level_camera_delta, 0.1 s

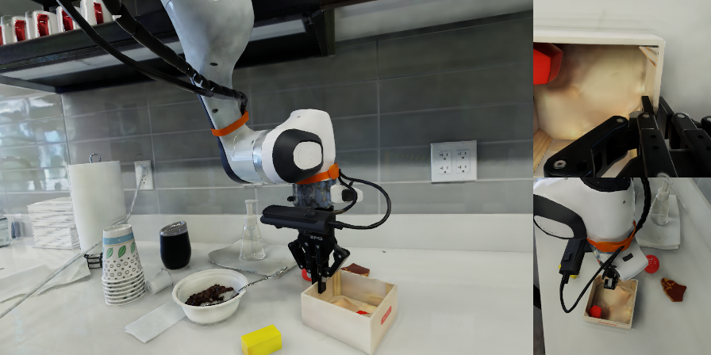R 88 282 530, 1 100 0, -75 1 66, 6. Camera 333, -1 11 99, 100 7 0

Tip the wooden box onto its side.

R500504504501500500495
